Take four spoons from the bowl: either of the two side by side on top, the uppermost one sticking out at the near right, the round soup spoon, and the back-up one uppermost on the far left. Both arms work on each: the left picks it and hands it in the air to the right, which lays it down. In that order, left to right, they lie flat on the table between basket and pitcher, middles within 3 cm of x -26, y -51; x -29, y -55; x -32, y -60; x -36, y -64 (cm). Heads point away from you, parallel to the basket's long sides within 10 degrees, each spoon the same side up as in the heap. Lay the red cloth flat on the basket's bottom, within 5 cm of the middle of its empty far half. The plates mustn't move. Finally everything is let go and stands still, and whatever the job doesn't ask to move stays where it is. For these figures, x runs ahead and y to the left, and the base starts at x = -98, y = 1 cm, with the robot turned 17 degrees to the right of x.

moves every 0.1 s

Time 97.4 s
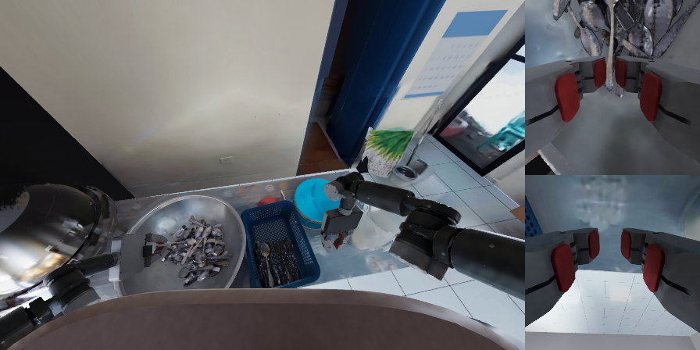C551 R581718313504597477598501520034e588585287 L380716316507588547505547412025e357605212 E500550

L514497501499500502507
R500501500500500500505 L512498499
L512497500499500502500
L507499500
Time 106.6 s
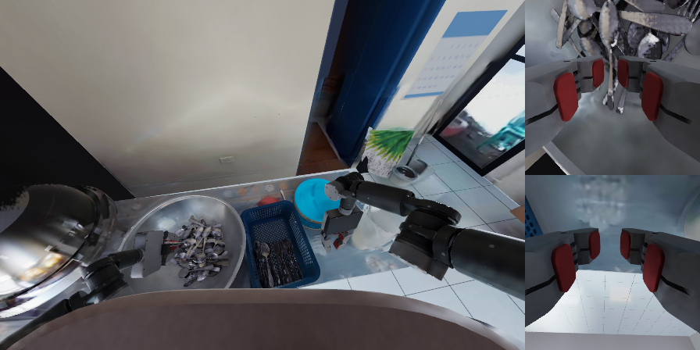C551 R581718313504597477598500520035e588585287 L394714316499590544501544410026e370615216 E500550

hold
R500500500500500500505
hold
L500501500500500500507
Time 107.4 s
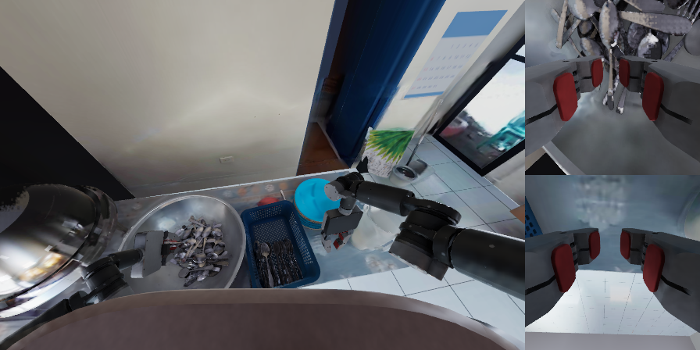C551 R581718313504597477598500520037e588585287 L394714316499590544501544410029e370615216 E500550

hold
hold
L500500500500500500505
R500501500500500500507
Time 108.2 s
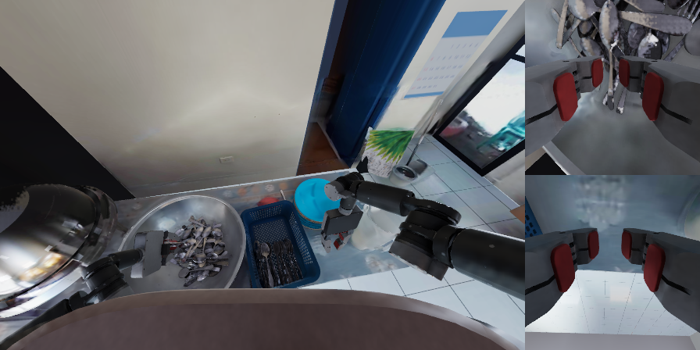C551 R581718313504597477598500520036e588585287 L394714316499590544501544410026e370615216 E500550

hold
hold
R500500500500500500505 L500501500500500500507
hold
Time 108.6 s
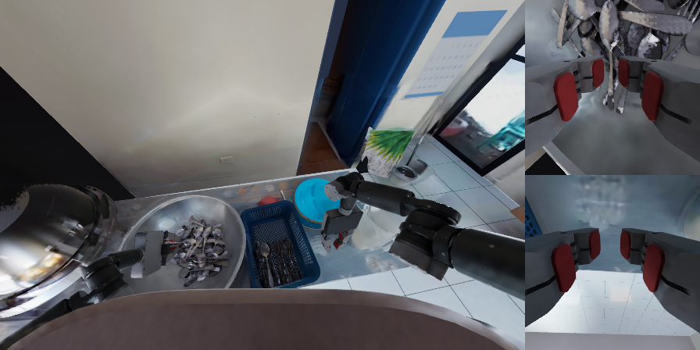C551 R581718313504597477598500520034e588585287 L394714316499590544501544410023e370615216 E500550

hold
R500501500500500500506 L500500500500500500507
hold
hold
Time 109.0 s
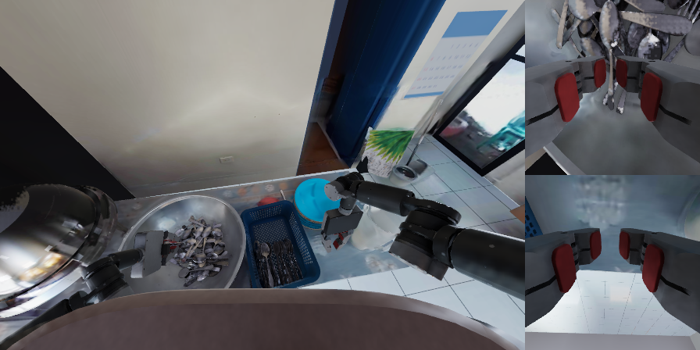C551 R581718313504597477598500520032e588585287 L394714316499590544501544410022e370615216 E500550

R500500500500500500505
L500501500500500500506
hold
hold
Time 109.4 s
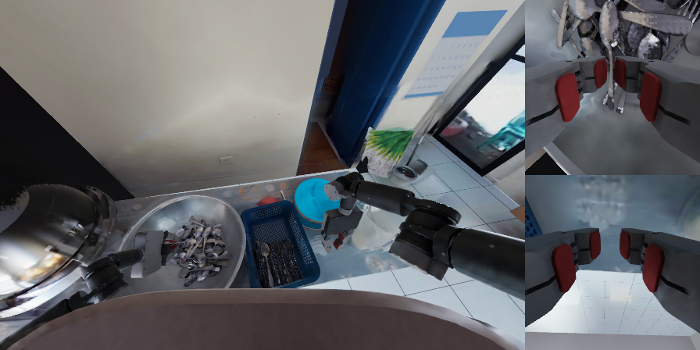C551 R581718313504597477598500520036e588585287 L394714316499590544501544410024e370615216 E500550

R500501500500500500505 L500500500500500500506
hold
hold
hold
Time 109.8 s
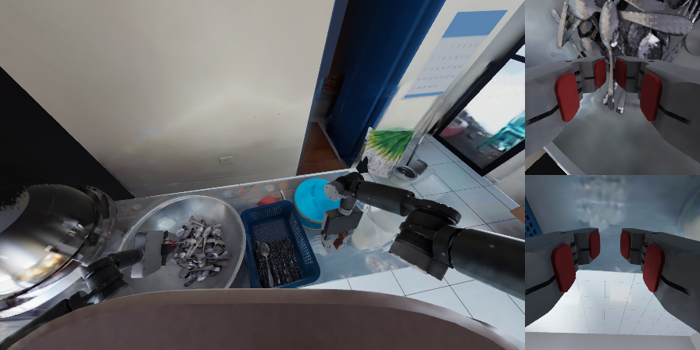C551 R581718313504597477598500520037e588585287 L394714316499590544501544410025e370615216 E500550

L500501501500500500507
hold
hold
L500500500500500500505
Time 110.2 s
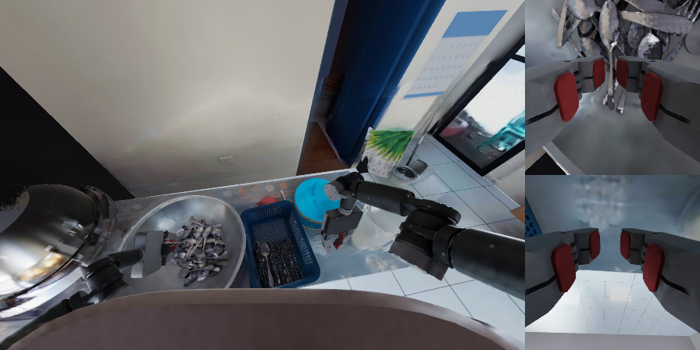C551 R581718313504597477598500520037e588585287 L394714316499590544501544410027e370615218 E500550

L500500500500500500505
L495502502494500504500
R500501500498501500500 L489503503489499509505
L492500506492499507509
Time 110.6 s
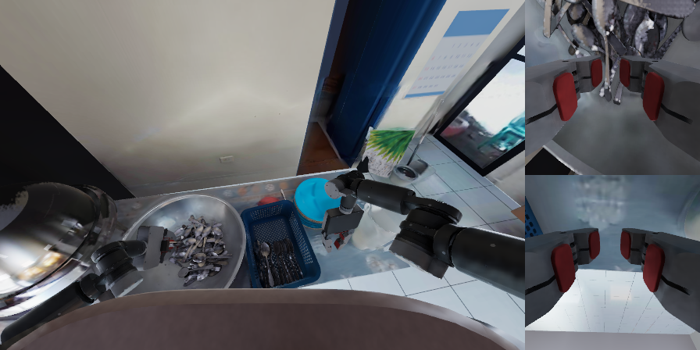C550 R585719318504597476598500519036e592587293 L394716323492593536498536407031e374618233 E500550

R500503501499501499500 L494501508493499506500
R501499499497502499500 L491502505491499508500
R500498499497502500500e502511504 L493501506492499507506e513518539
L495502507492499506500
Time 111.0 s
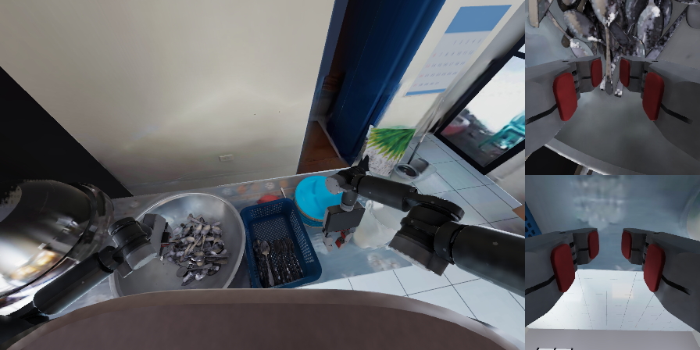C550 R579715318504597474598500517038e587585294 L385711324481596522498522403028e375619249 E500550

R500499501498502500500 L494502506492499506500
R501497499498502499500 L494500506494499505500
L495502505495499504507
R500497499498501500500 L495501503494500504500
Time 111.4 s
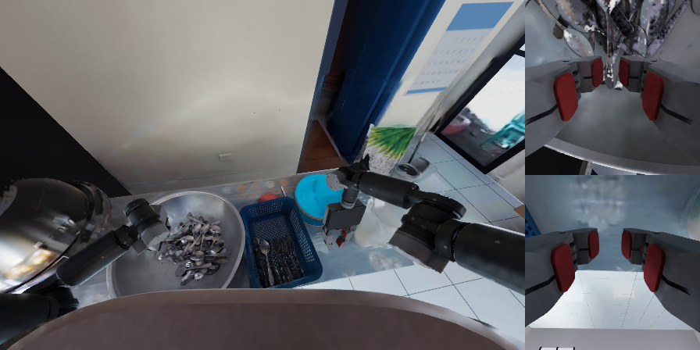C550 R585712319504596473599500517038e592584295 L387708325473595512499512401025e386616260 E500550

R500497500497502500500 L496501503495500504500
R500498501 L497503504496499504507
R500498500 L497503503496499504500e510499517
R501495499 L497500503496500503500e509495516
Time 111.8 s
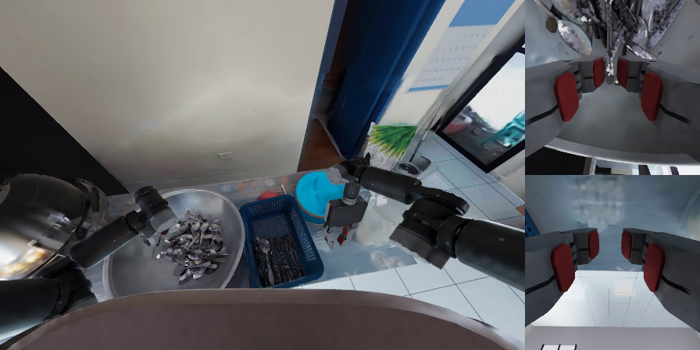C551 R585711318504596472599500515035e592585295 L385707326467594505498505400025e390616269 E500550

R501494499 L497501503496500502500
R500496499498501500500 L498501502497500502505
R500498500 L498500502498500502500
L498503501498500502500e506501509
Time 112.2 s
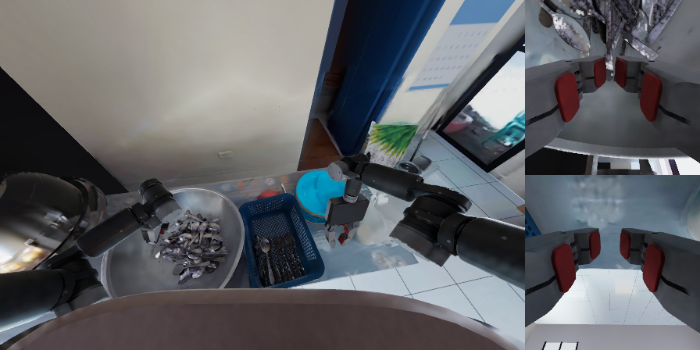C550 R581705316504595470599500514034e588581294 L380702324464593501499500400026e388610271 E500550

R500498499 L498500501498500502508e506497509
R500497500 L499501501498500502500
R500498500499501499500 L498501502498499502500
L498501501497499501505
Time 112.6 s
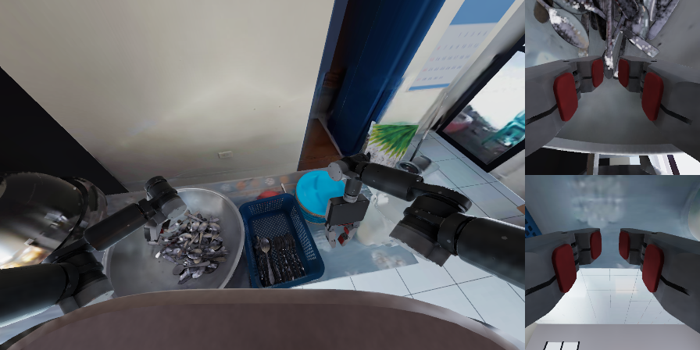C550 R581705316504595470599500513035e588581294 L379702324461592497500497400030e391608275 E500550

L499500502498500501505
L499500501498500502500
L498501501
L498501502498500502507
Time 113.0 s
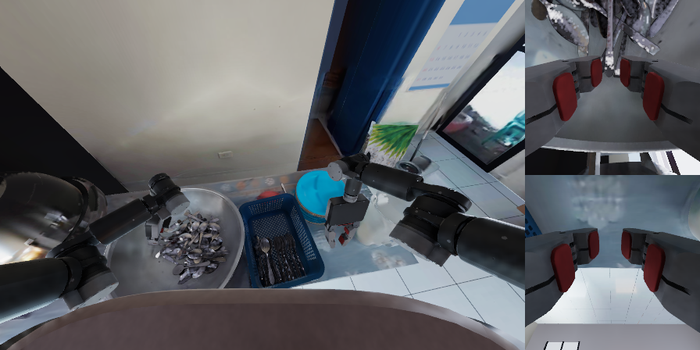C550 R581704316504595470599500513038e588581294 L378703325459591494501494400032e393606277 E500550

R501501500498501500500e502508502 L498501501497500502500e505504509
Re502508502 L499500501e505504508
R500502501 L499502501498500501505
hold
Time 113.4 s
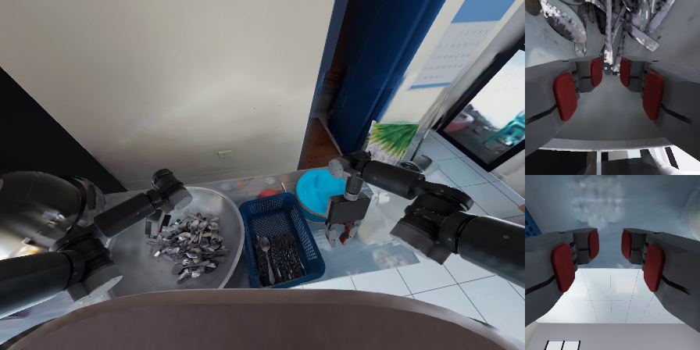C551 R583703318504595469599500513038e590580296 L379700327457590491501491400030e397604282 E500550

hold
hold
L500501501500500500505
hold
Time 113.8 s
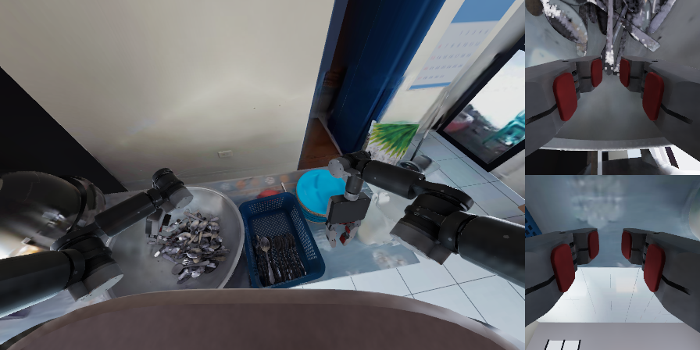C551 R583702318504595469599500513037e590580296 L379700327457590491501491400029e398603283 E500550

hold
hold
L500501500500500500507
hold
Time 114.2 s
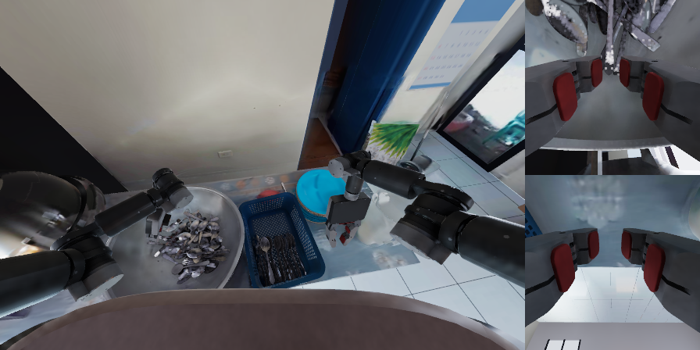C551 R583702318504595469599500513036e590580296 L379700327457590491501491400028e398603283 E500550

hold
hold
L501500500500500500507
hold
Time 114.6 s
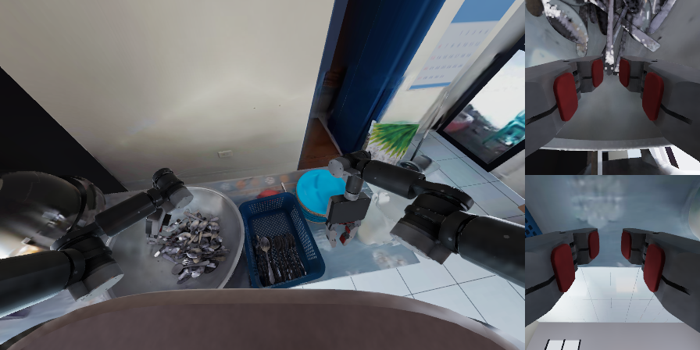C551 R583702318504595469599500513035e590580296 L379700327457590491501491400025e398603283 E500550

hold
L500501500500500500506
L500501500500500500505
hold
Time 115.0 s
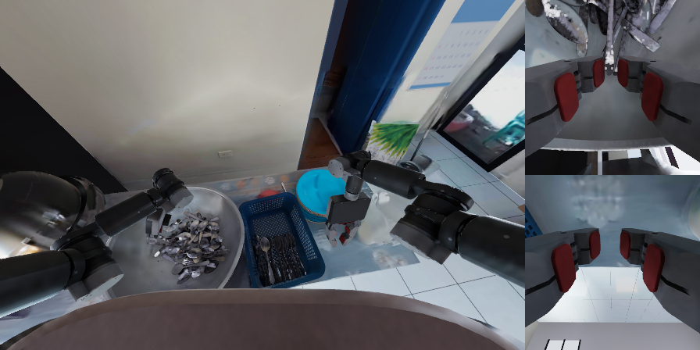C551 R583702318504595469599500513033e590580296 L379701327457590491501491400024e398603283 E500550

hold
L500500501500500500506
hold
hold
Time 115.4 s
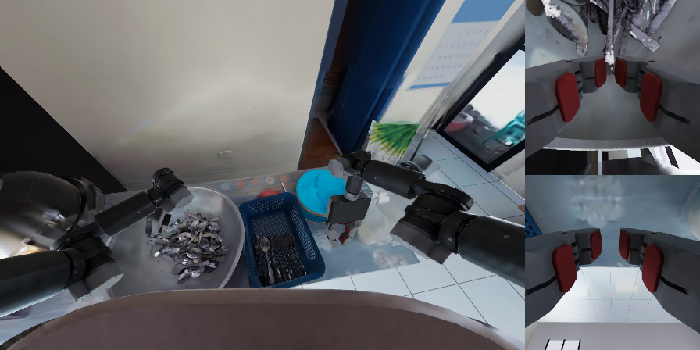C551 R583702318504595469599500513034e590580296 L379700327457590491501491400025e398603283 E500550

L500501500500500500506
hold
hold
L500501500500500500505
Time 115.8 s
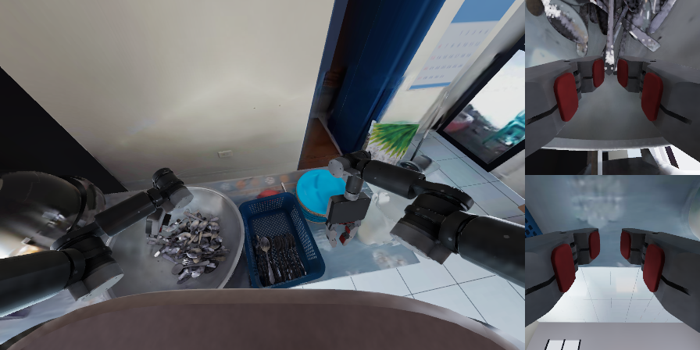C551 R583702318504595469599500513037e590580296 L379700327457590491501491400028e398603283 E500550

L500501500500500500506
hold
hold
L501501500500500500507
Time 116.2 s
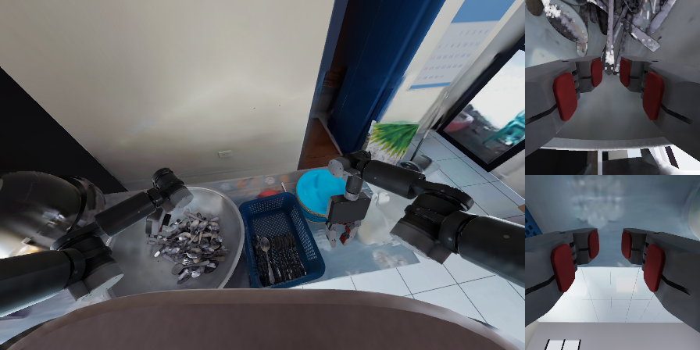C551 R583702318504595469599500513038e590580296 L379700327457590491501491400031e398603283 E500550

hold
hold
L500500500500500500505
L500500500500500500505
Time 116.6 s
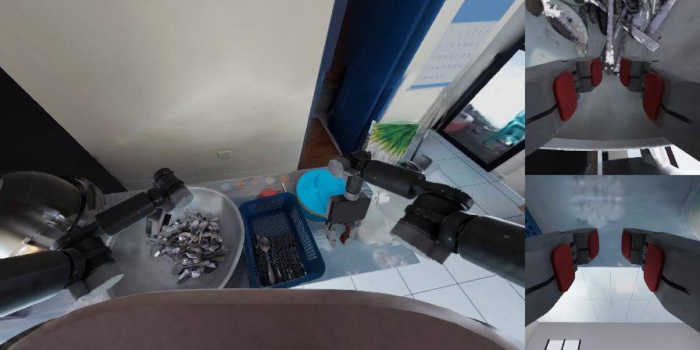C551 R583702318504595469599500513036e590580296 L379700327457590491501490400029e398603283 E500550

hold
hold
L500501500500500500508
hold
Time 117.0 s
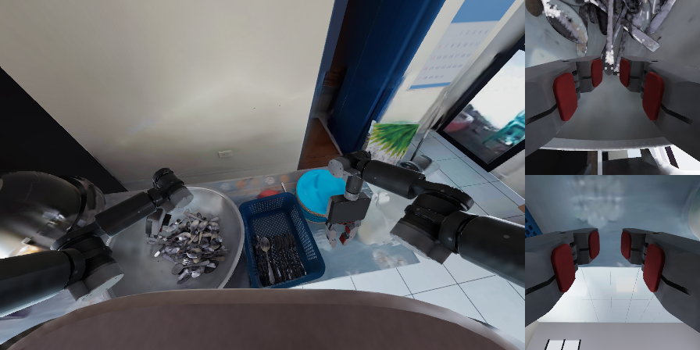C551 R583702318504595469599500513035e590580296 L379700327457590491501490400027e398603283 E500550

hold
hold
L500501500500500500506
hold
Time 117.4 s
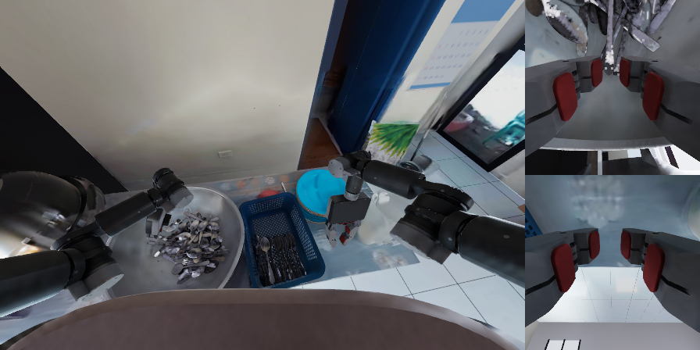C551 R583702318504595469599500513034e590580296 L379700327457590491501490400027e398603283 E500550

hold
L500500501500500500505
hold
hold
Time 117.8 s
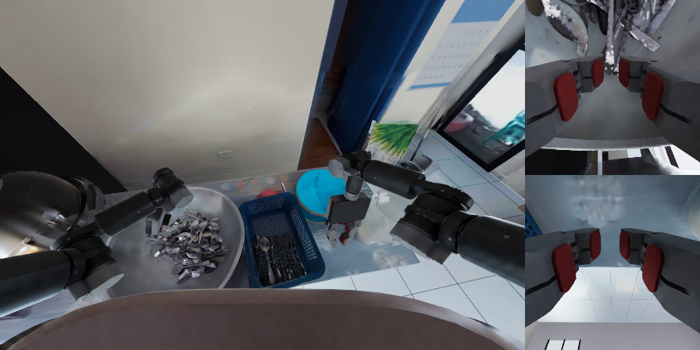C551 R583702318504595469599500513034e590580296 L379700327457590491501490400024e398603283 E500550

hold
L500501500500500500506
hold
hold
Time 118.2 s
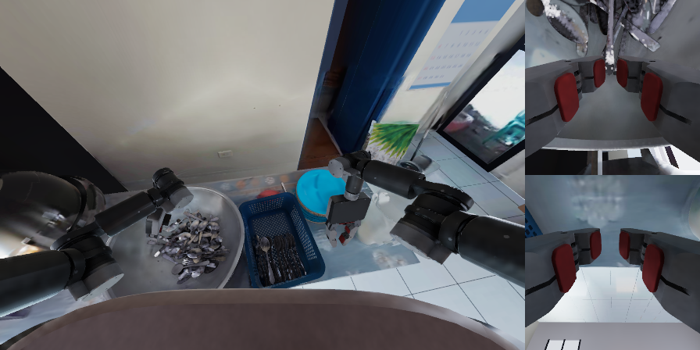C551 R583702318504595469599500513031e590580296 L379700327457590491501491400023e398603283 E500550

L500500500500500500505
L500501500500500500506
hold
hold
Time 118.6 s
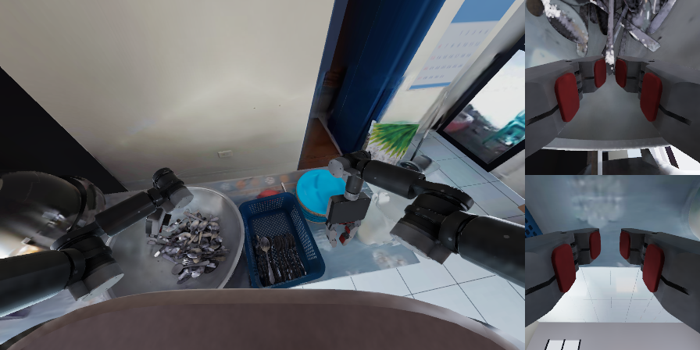C551 R583702318504595469599500513036e590580296 L379700327457590491501491400026e398603283 E500550

L501500500500500500509
hold
hold
L500501500500501500505
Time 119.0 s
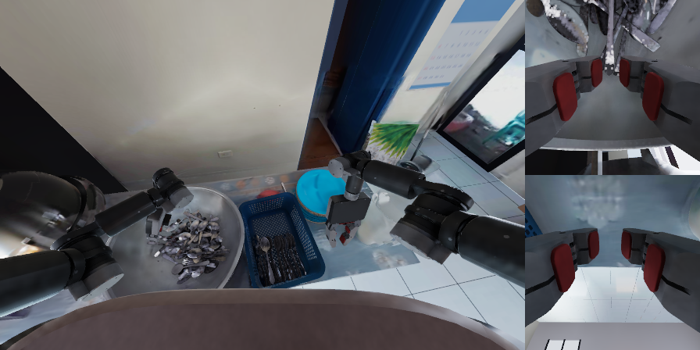C551 R583702318504595469599500513038e590580296 L379700327457590491501491400030e398603283 E500550

hold
hold
hold
L500501500500500500508
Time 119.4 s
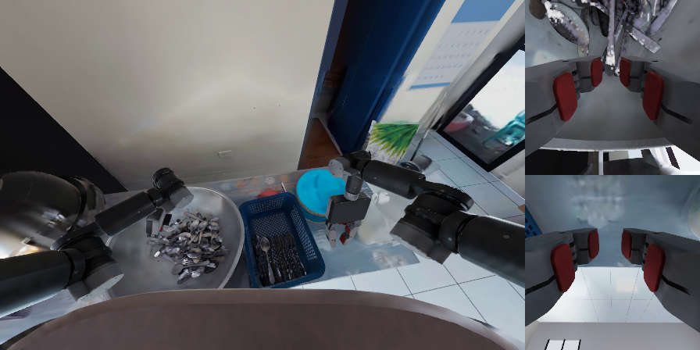C551 R583702318504595469599500513038e590580296 L380700328457590491501491400031e398603283 E500550

hold
hold
L500500500500500500506
hold
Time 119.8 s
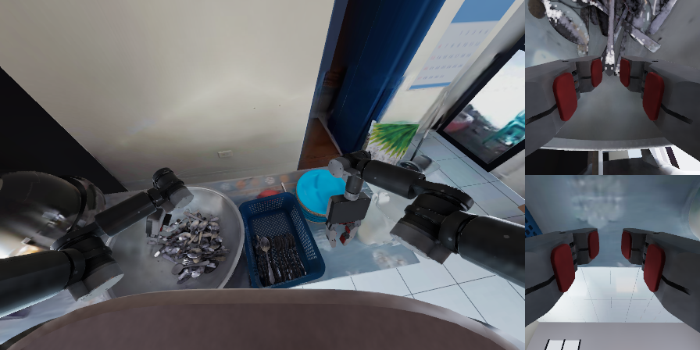C551 R583702318504595469599500513038e590580296 L380700327457590491501491400032e398603283 E500550

hold
hold
L500501501500500500507
hold
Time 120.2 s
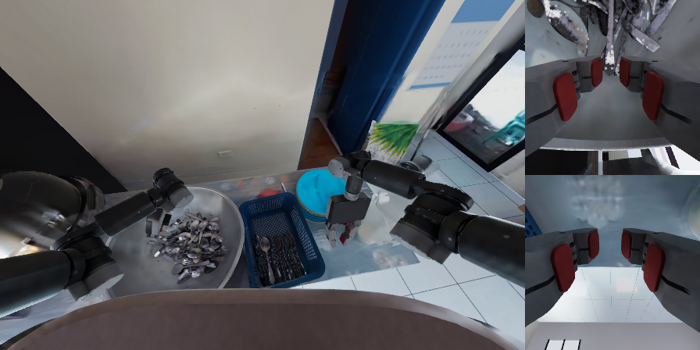C551 R583702318504595469599500513036e590580296 L379700327457590491501491400026e398603283 E500550

hold
L500501500500500500506
L501502500
L501503500
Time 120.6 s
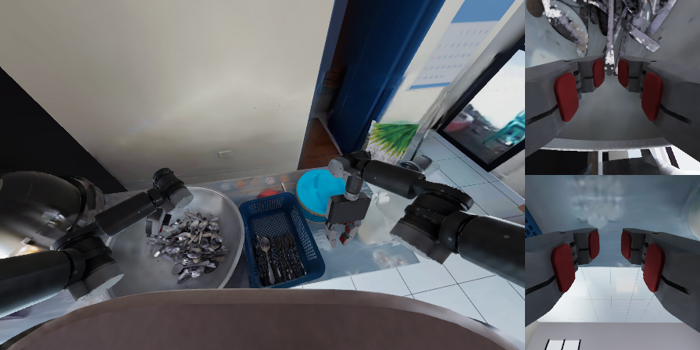C551 R583702318504595469599500513037e590580296 L379701327457590491501491400026e398603283 E500550

L500503500
L500503500499501499508
L501503500
L501503500
